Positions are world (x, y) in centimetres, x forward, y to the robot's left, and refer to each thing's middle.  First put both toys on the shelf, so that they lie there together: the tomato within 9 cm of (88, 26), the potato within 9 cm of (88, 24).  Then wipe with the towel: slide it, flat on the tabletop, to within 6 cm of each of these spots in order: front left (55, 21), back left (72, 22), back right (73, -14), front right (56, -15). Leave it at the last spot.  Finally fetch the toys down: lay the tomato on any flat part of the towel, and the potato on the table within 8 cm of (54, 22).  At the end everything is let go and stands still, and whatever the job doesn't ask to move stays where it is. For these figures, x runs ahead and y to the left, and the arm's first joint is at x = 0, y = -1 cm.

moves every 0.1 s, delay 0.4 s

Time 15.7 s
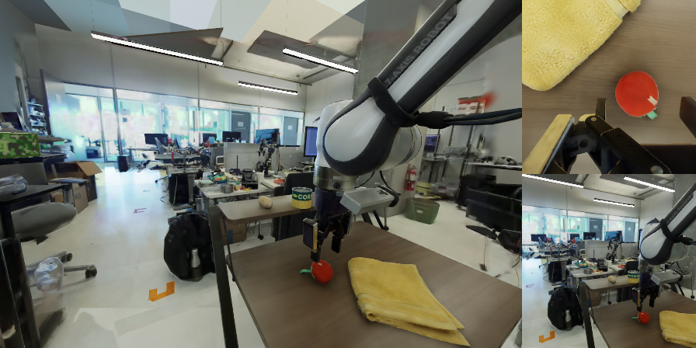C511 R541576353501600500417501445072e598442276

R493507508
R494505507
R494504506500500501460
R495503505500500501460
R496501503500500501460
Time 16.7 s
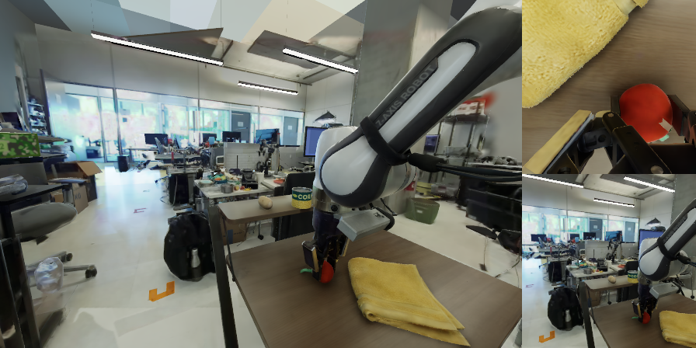C511 R541587354501600500417501445044e597450279

R498499501
R498499501
R498499501
R498499501
hold
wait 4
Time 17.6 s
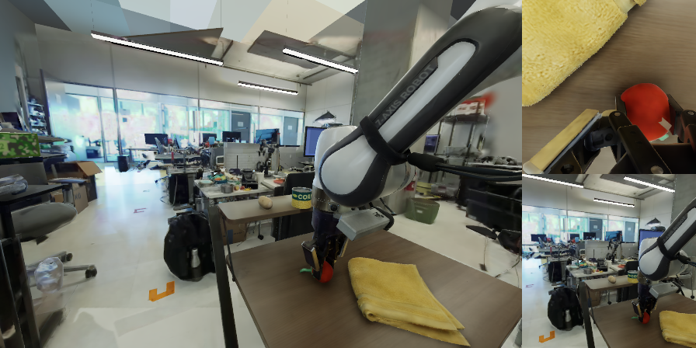C511 R540587354500600501417501445040e597450279

R500488500
R498475500
R491453505504499503490
R484433507509497506490
R471422513513496510490
R461420514516495512490
R453426517518494513490
R449433519519493513490
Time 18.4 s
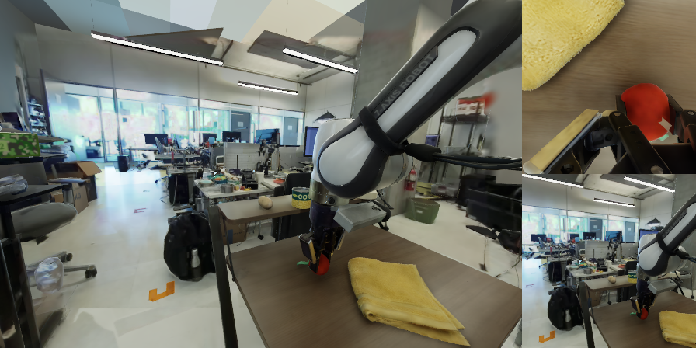C511 R537581356498600503417500444040e597447278

R442447524519493513490
R436458530519493513490
R430477537519493513490
R425494543519494513490
R433516542516495511490
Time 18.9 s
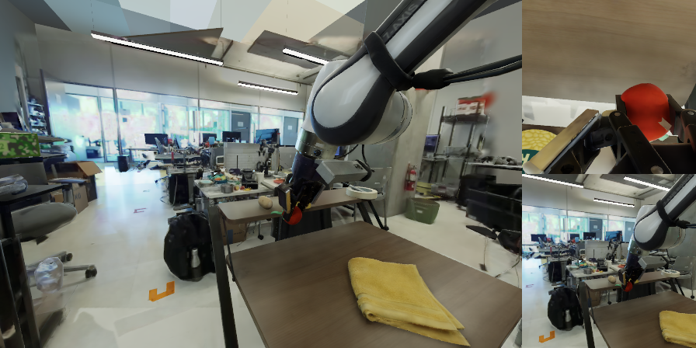C511 R518553366480595524421499439040e598437273

R442531540512496508490
R458534534508498505490
R469530529506499504490
R479521522504500503490
R487513517503500502490
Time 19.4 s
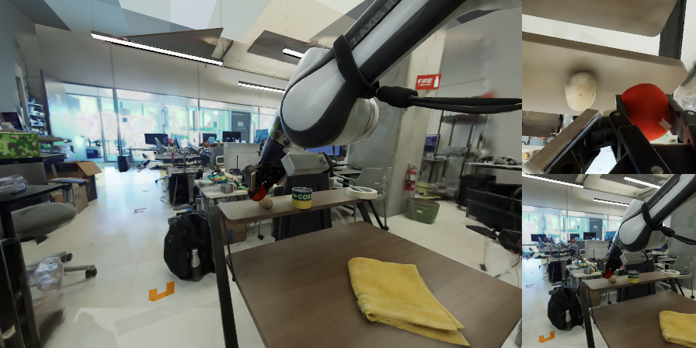C511 R496543374465586538425499434040e593445273

R492506514
R495503511
R497501508501500500530
R498501506501500500530
R500500503501500500530
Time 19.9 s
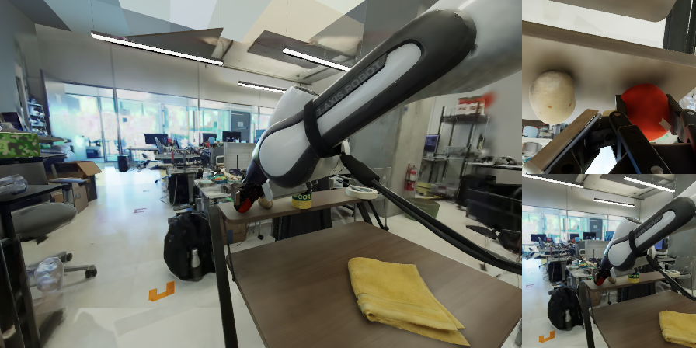C511 R485555381460581542427500432040e589468276

R502498500500500500522
R503498500500500500513
R503498500
R503498500
R503498500
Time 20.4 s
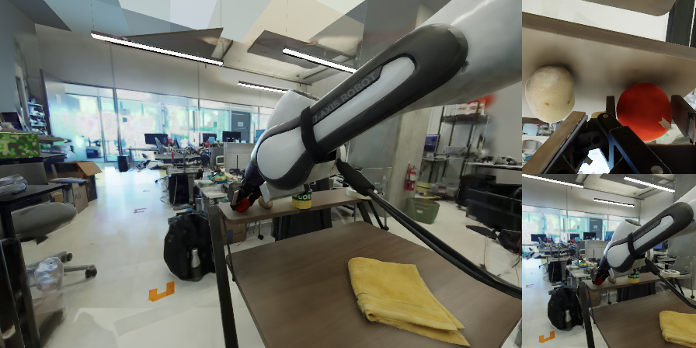C511 R484555383460581543427500432061e589472276

R503498500
R502498500
R502498499
R501499499
R501499498
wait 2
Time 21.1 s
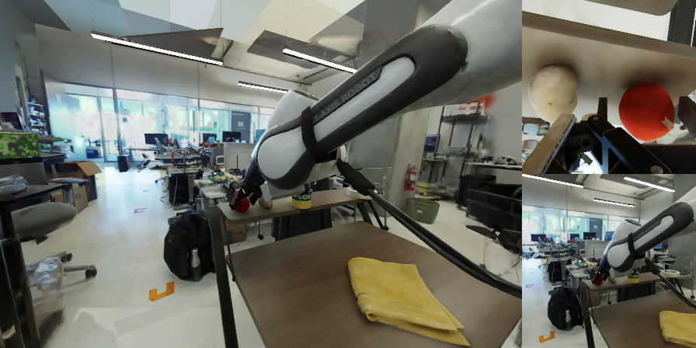C511 R485555383460581543427500432069e589472277

hold
hold
hold
hold
hold
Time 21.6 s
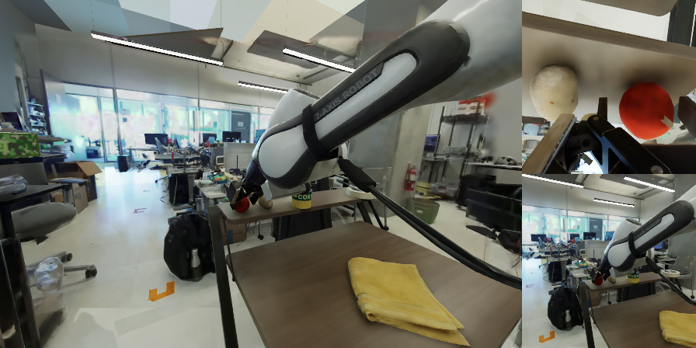C511 R485555383460581543427500432069e589471277

R506490495
R513481489
R532472477498498497500
R549467466496496494500
R570474457492492489500
R587485450489489485500
R600506448487487482500
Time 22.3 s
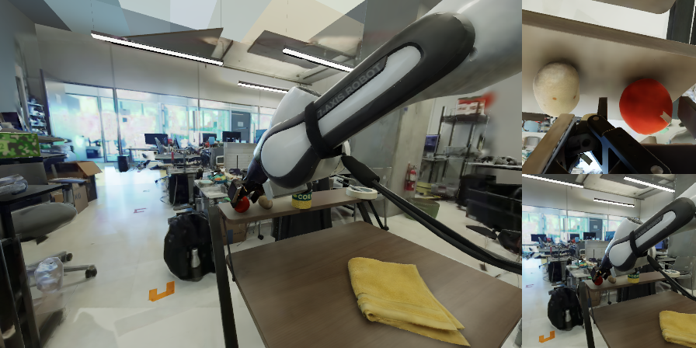C511 R486553382459580544427500432069e589468276

R605521449486486481500
R602530454486486481505
R598534459486486482505
R593535464486486482506
R590535468487486483500
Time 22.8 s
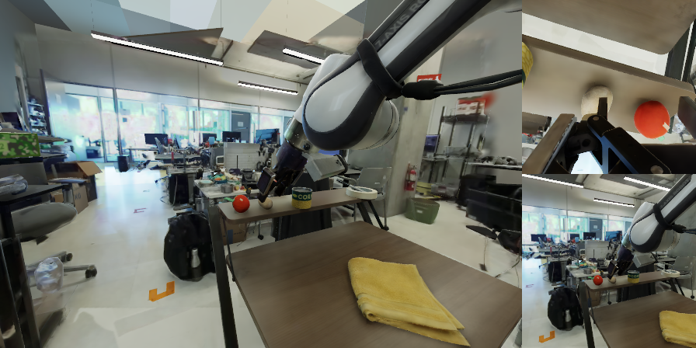C511 R509546372465587534435504424069e600439276

R588535471487487484505
R587534473488487484500
R581539475489488485500
R576542477490490486500
R559545482493494490500
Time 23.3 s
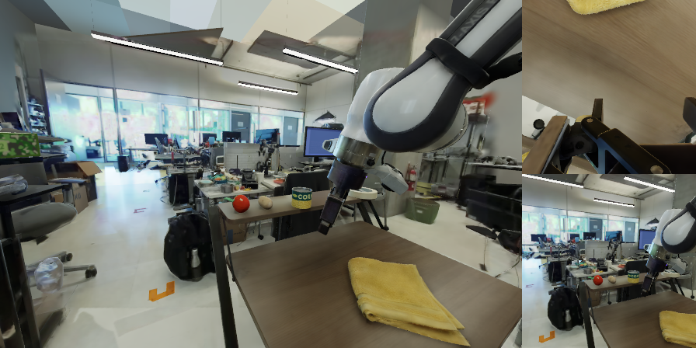C511 R544560359483597515452505412078e613428278

R544548487496497494500
R527543494498500497500
R516538501
R509529507
R506522511
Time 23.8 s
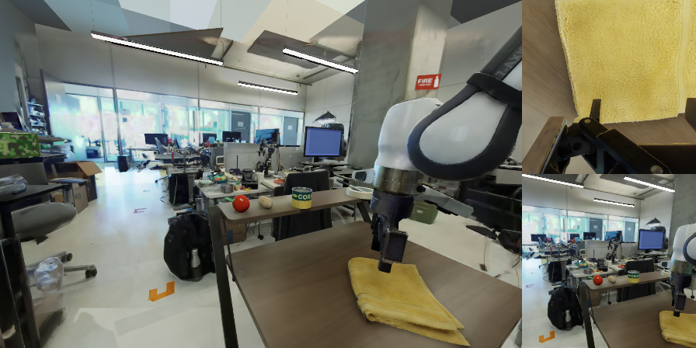C511 R570574349497600502466501406080e619427280

R505515513
R505512515
R505510515
R505510515
R505510515
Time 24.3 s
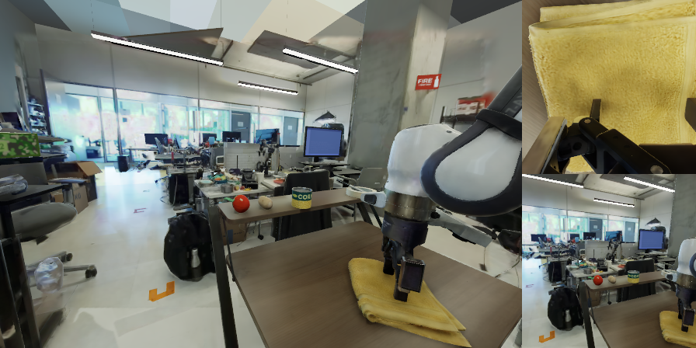C511 R576586343499600498468498405080e618432284

R505510515
R505510515
R504509514
R503508511
R501507506
R500506502
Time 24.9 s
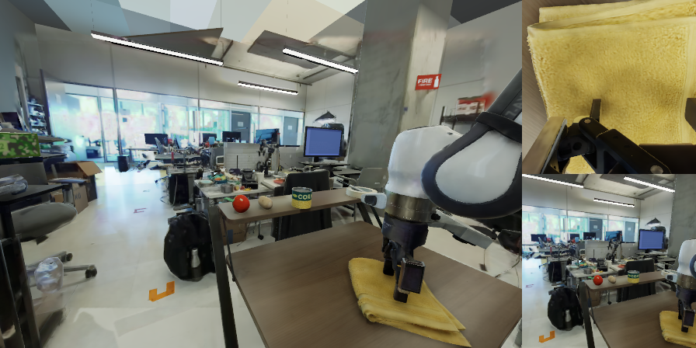C511 R576586344499600499467499405080e618433284

R499505499
R499504498
R499503498
R499503498
R499503498
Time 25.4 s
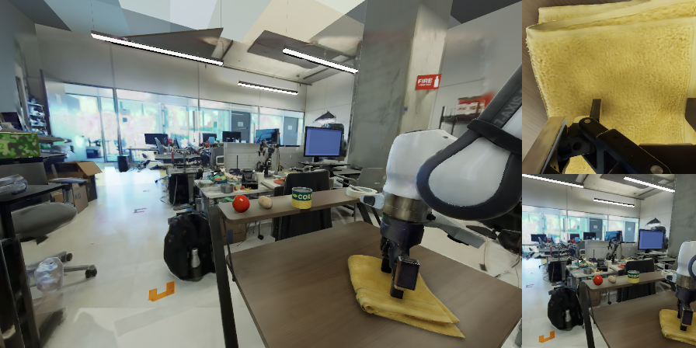C511 R578588348500600500466500406080e618435285

R500503498
R500503498
R500503497
R500503497
R500503497
R500492497
R500480497
R502475502
R504470506
R507479507
R508490507
R507500503
R504507499
R501509497
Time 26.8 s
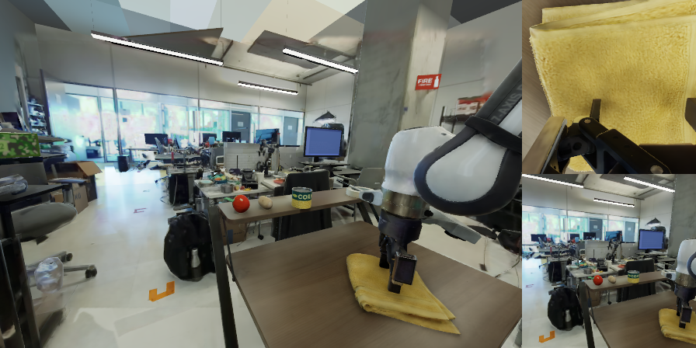C511 R577586350500600502466502406080e618434285

R499507497
R499503498
R499503498
R499503497
R499503497
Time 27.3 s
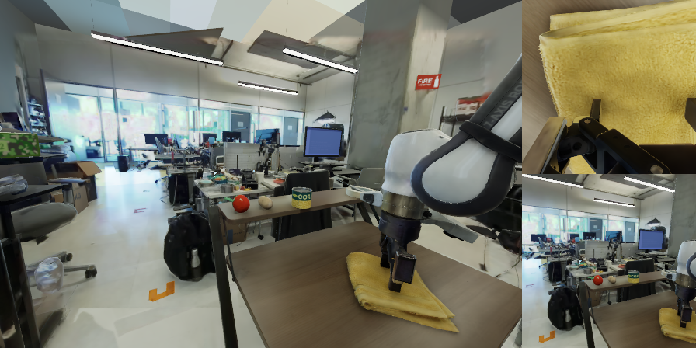C511 R580588352500600501465501406080e619436286

R499503497
R499502497
R499502497
R499502497
R499502497
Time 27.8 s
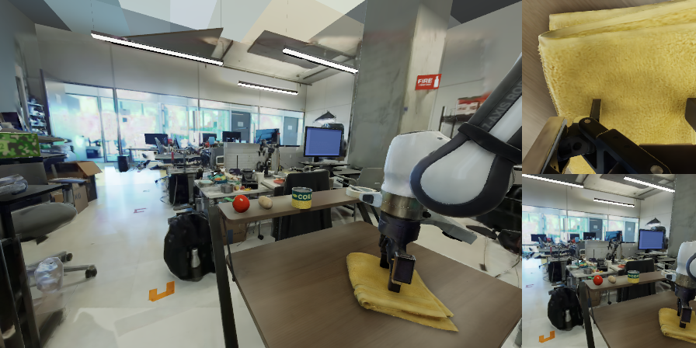C511 R580588352500600501465501406080e619436286

R499502497
R499502497
R499502497
R499502497
R499502497
R499502497
R494505492
R488508488
R474508477499503501500
R460508466499507501500
R444508452499514501500
R436507442498518500500
R433506436498522500500
R434505433498523500500
R440506437498523500500
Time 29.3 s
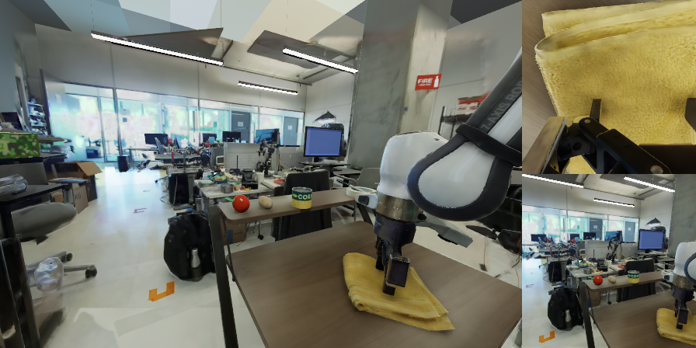C511 R574589350500600502463502407080e615437285

R447506442498522500500
R456508460498519500500
R463509476498517500500
R468509502497517500500
R471509521497517500500
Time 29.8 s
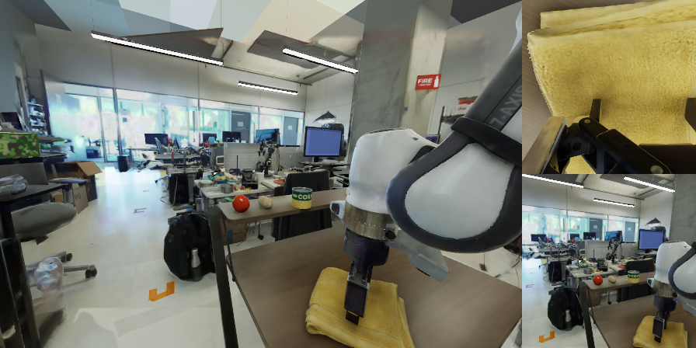C511 R548589331500600503443502418080e601437275

R469508542497520500500
R466509557497522500500
R463509566497524500500
R460509570497524501500
R465509566497521501500
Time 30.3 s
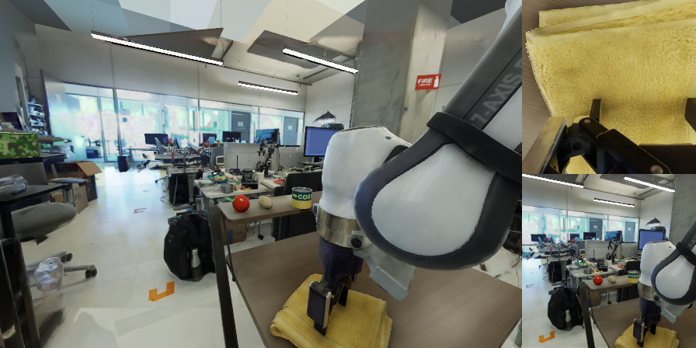C511 R535589328500600503428502430080e593441271

R471509561497517502500
R487508553498512502500
R501506548498508503500
R526505541497505503500
R546503536497504502500
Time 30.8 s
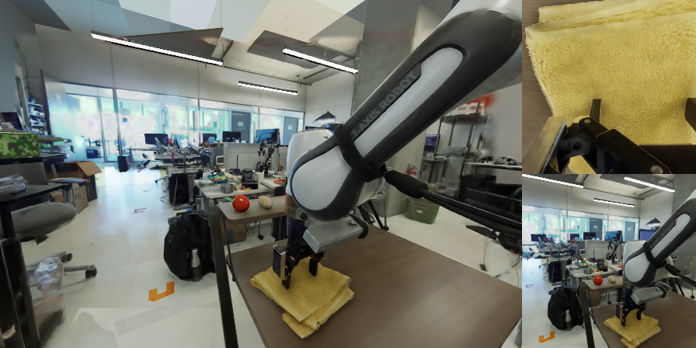C511 R525589349502600503414503448080e590457275

R563504533496503502500
R573504531496502501500
R578504528496501502500
R580505524495501502500
R581505520495501502500
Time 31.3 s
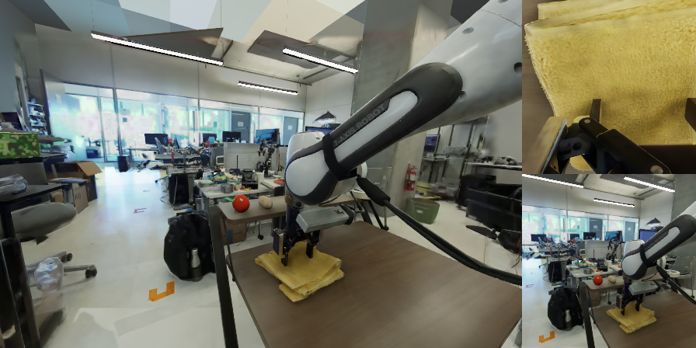C511 R529589369502600504410503456080e595472282

R581506518495501501500
R580506517495501502500
R579506517495502502500
R578507517496502502500
R577507517496501502500
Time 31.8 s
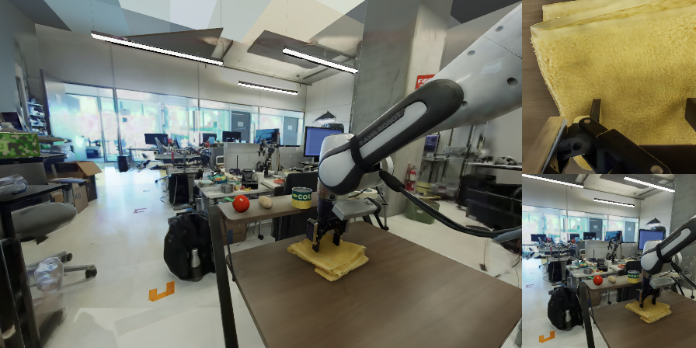C511 R552589384502600505410503456080e604470289

R573507516496501502500
R569508515496501503500
R559506504496501503500
R550504494496501503500
R538502472496501503500
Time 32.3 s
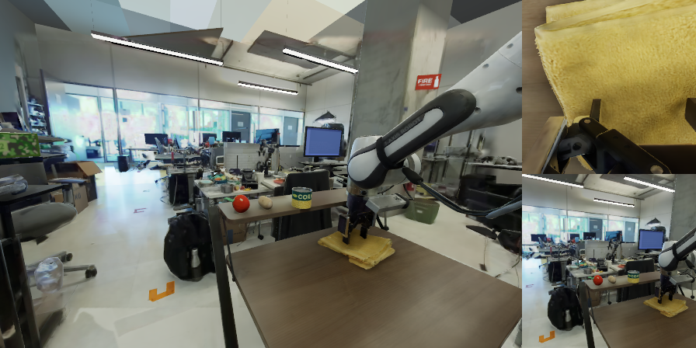C511 R583589398502600504410504457080e617469295

R532500453496501503500
R531500429495501503500
R533500409494502503500
R536500394493502503500
R536500385492502503500
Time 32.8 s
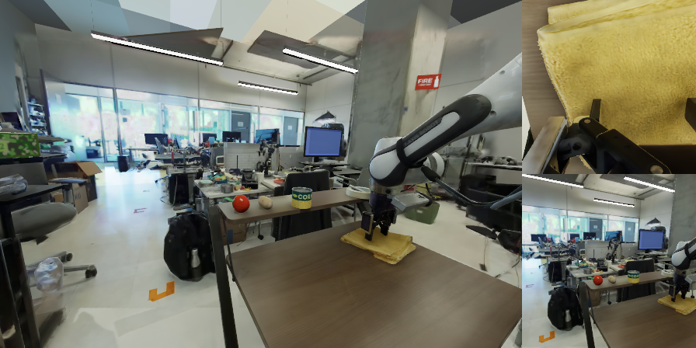C511 R603589404503600505410505456080e625467298

R533500386492502502500
R529500391492501503500
R521499407493501503500
R515499422494501503500
R506499447495501503500
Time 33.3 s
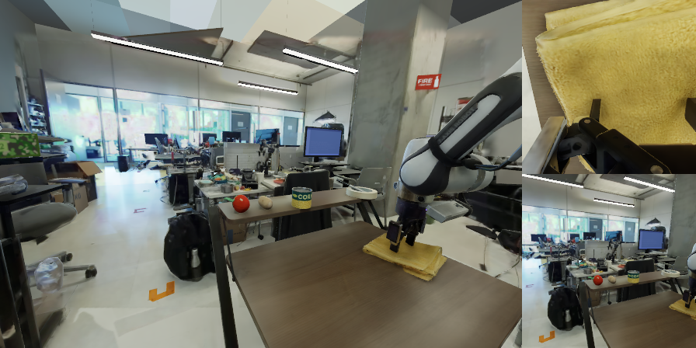C511 R614589389502600507410505456080e628450295

R499499466495501503500
R496499476495501503500
R495499480496501503500
R495499480496501503500
R495499480496501503500
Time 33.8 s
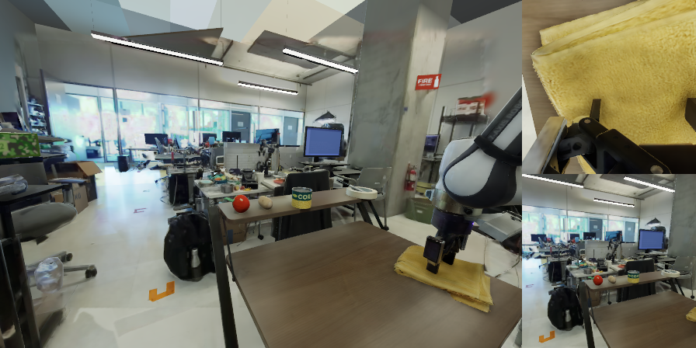C511 R624589367503600505410505456080e631437291

R495499480496501503500
R495499480496501503500
R495499481496501503500
R495499482496501503500
R495499483496501503500
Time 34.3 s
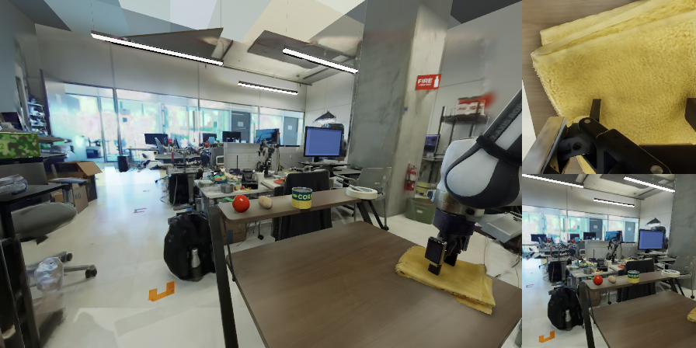C511 R624589366503600504410504456080e631436290

R495499483496502503500
R495499483496502503500
R495499483496501503500
R495499483496501503500
R495499483496501503500
R495499483496501503500
R495499483496501503500
R495499483496501503500
R493485483496501503500
R491472484496501503500
R479454485497501503500
R466437489499500504500
R443433493503499506500
R424436494506498507500
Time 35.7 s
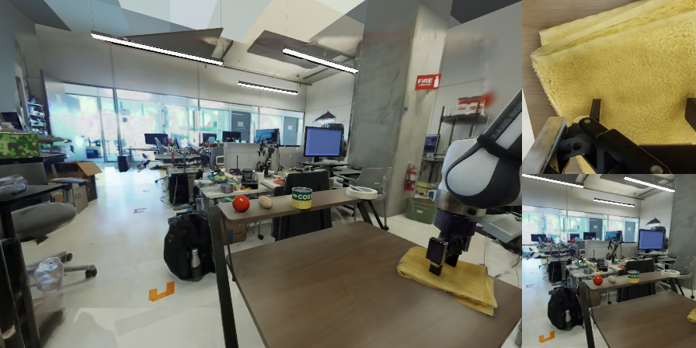C511 R624589365503600503410504456080e631435290

R411445493508497508500
R406454494509496509500
R406460497511496509500
R408462499512497509500
R410462502512497509500
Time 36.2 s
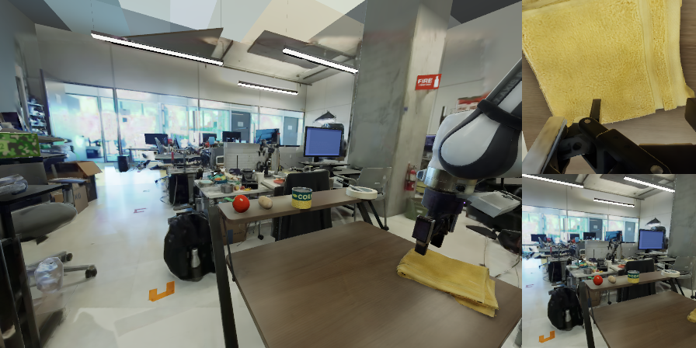C511 R608574365498600507412501453080e628427283

R409461504512497509500
R408460507512496510494
R407460509512496510494
R406462511512496510494
R406465512512496509500
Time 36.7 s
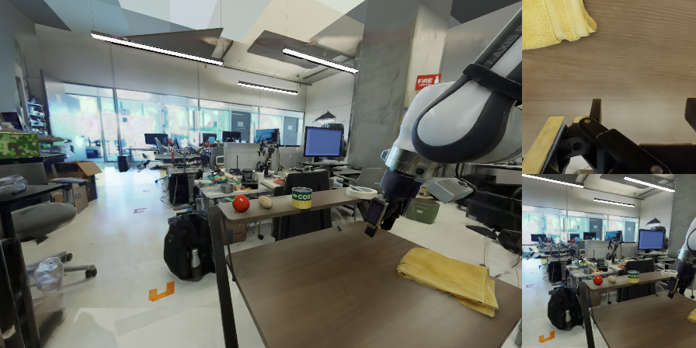C511 R573563365486597520416500445080e619423277

R405468514512496509500
R405470517512496508500
R405475524513496508500
R405479530513496508500
R413486535513496508500
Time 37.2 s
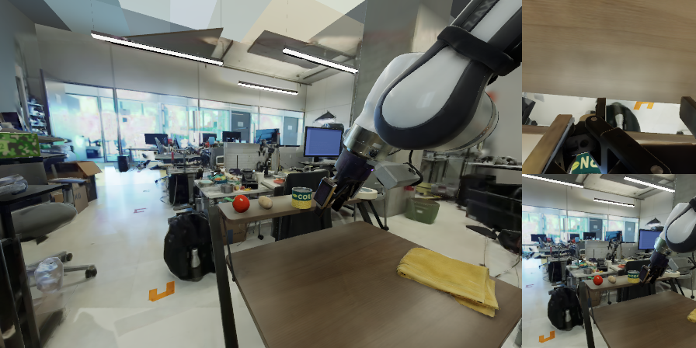C511 R538550365473591532421498439072e609425272

R421491539512497507500
R439495536509498505500
R453495532506500504500
R470494523503501502500
R481492517
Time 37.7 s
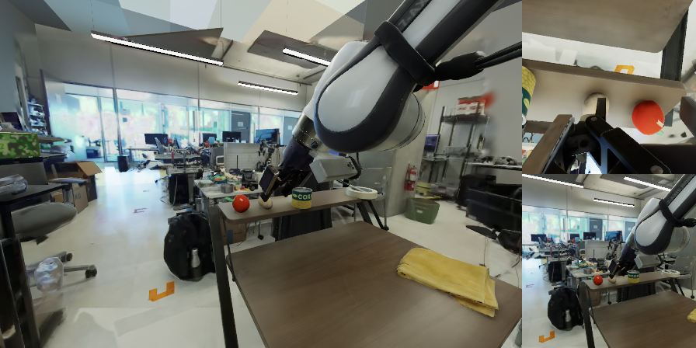C511 R505543368462583541426499433072e597435270

R489489511
R493488508
R495489505
R496490504
R497491503
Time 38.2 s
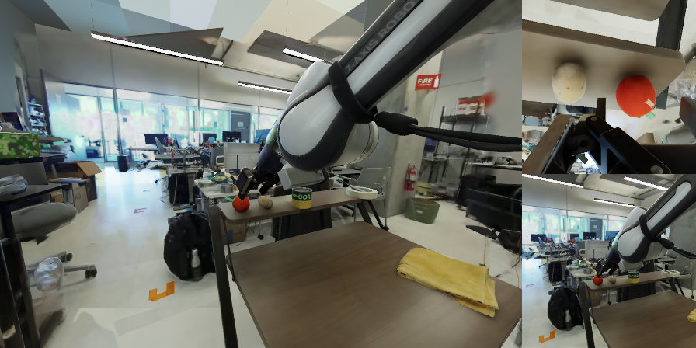C511 R492545375458579545427500431072e591449273

R498494501
R499498500
hold
hold
hold
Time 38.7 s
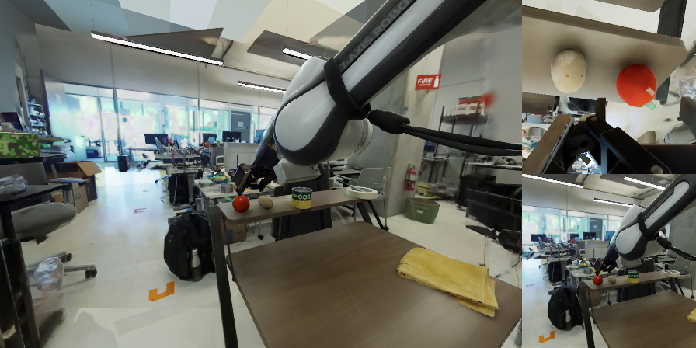C511 R490542377458579545427500432072e591450273

hold
R498511502
R496521505
R491529510
R487532516
R486527518
R486521518
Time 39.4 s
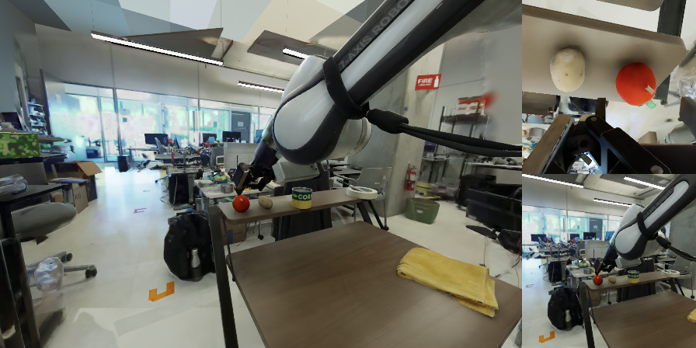C511 R490542377459579545426500432072e590450273

R489513517
R491507515
R494503513
R496501511
R498500509501500502460
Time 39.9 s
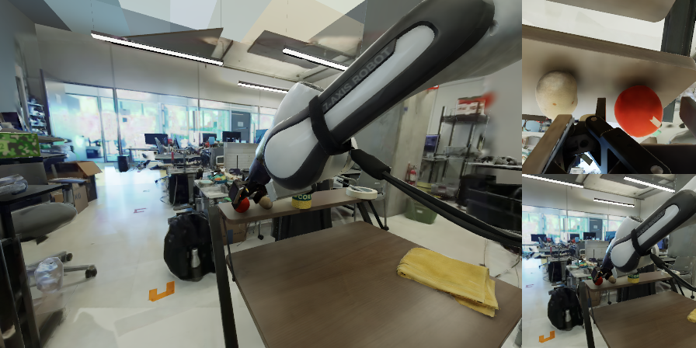C511 R487553379460580545426501432072e588462274

R499500507501500502460
R501499505501500501460
R503497503500500501460
R503496503500500501460
R503496503500500501460
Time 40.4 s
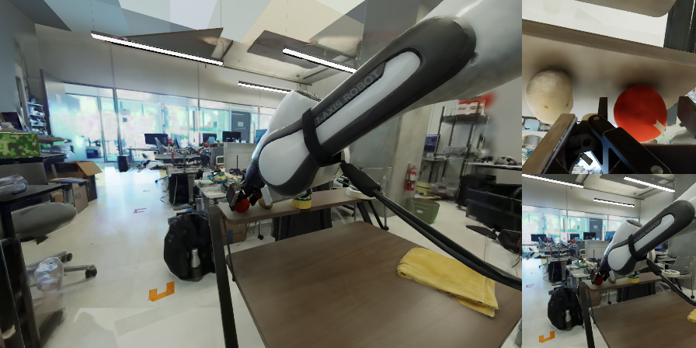C511 R485555381459579545427501432064e588469275

R502496502500500501461
R502496501500500501461
R501497500
R500497500
R500497499
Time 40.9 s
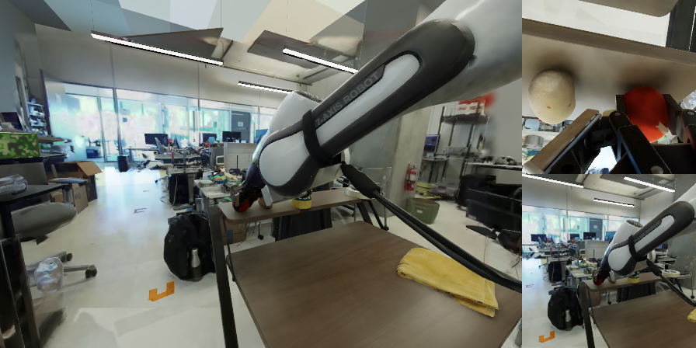C511 R485555382459579545427501432039e588469275

R500498498
R500499498
R501501498
R501501498
R502501498
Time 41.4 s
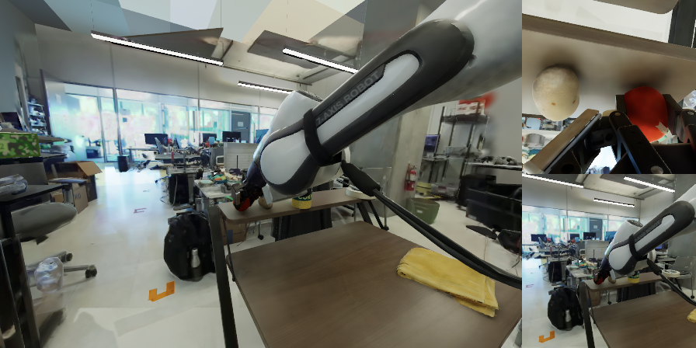C511 R485554383459579546426501433039e589469276

R501501498
hold
hold
hold
hold
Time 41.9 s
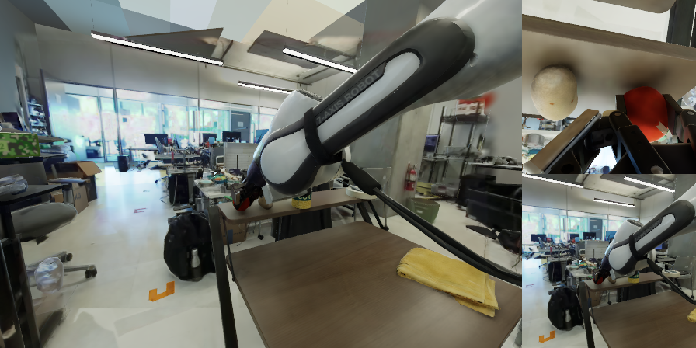C511 R485554382458579546426500432039e589469276

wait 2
R506491494
R513482488
R530473477
R546467468498501498490
R568474461493504496490
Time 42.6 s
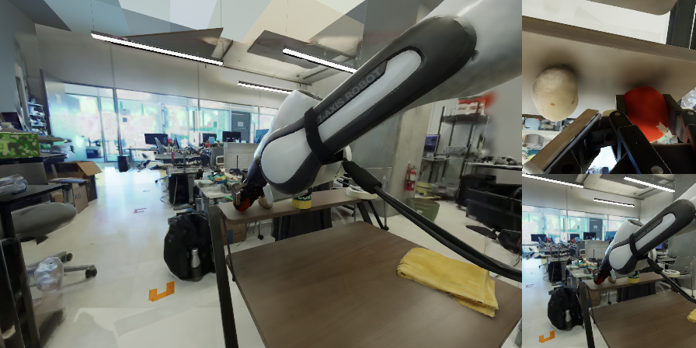C511 R486554382458579546427500432039e589466276

R586483457489506494490
R599496461487508492490
R604505466486509492490
R604512473486510493490
R601516479486510493490
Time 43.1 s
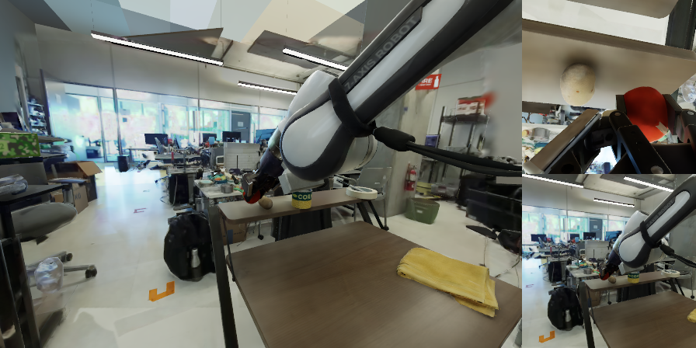C511 R496546377459579546426500433039e592449274

R598518483486510494490
R595518486486510494490
R592518488485510494490
R591517489485511494490
R589517491486511494490
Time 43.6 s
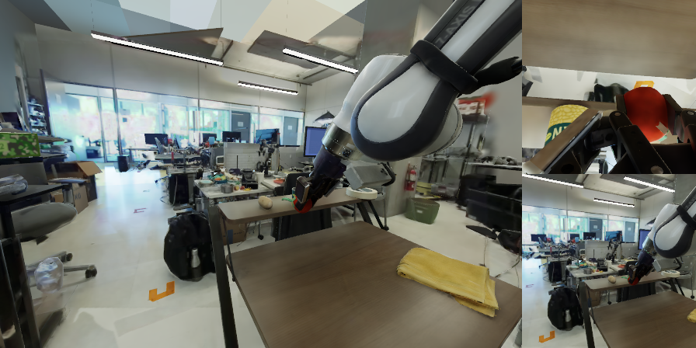C511 R532550369472588538419500441039e605429272

R588516492486511495490
R588517493486511495490
R589517494487511495490
R589517495487511495490
R589517496487511494490
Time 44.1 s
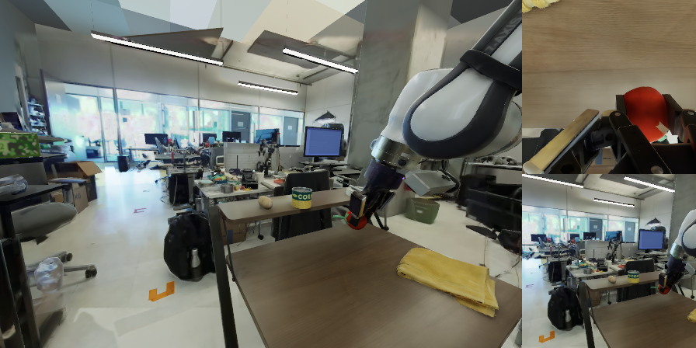C511 R564557367484595527414500450039e616422275

R584521497490509496490
R580525498493507498490
R562533499496505499490
R547540501497504500490
R527539505499504501490
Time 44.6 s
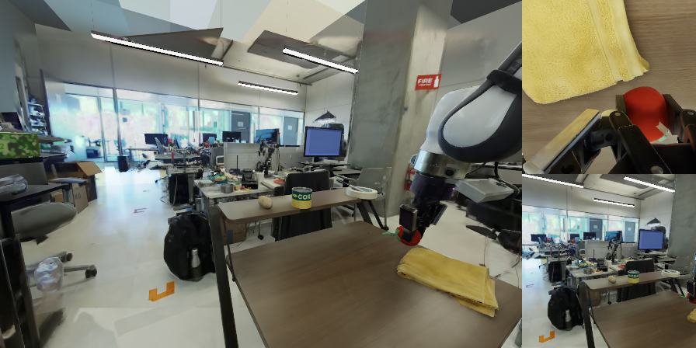C511 R602566364496599512408501460039e627421278

R512536509501504501490
R504529511501503501490
R501522514501503502490
R501515516502503502490
R502511518502503502490
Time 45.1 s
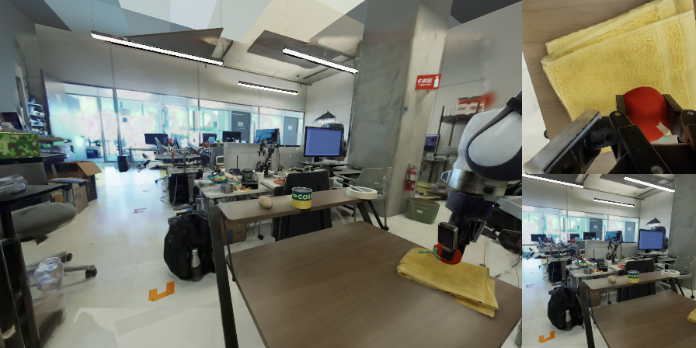C511 R622575360499600506407501463039e634424283

R503509518502504501533
R503508517501504501533
R503506515501504501533
R503504513501504501525
R503504513501504501516
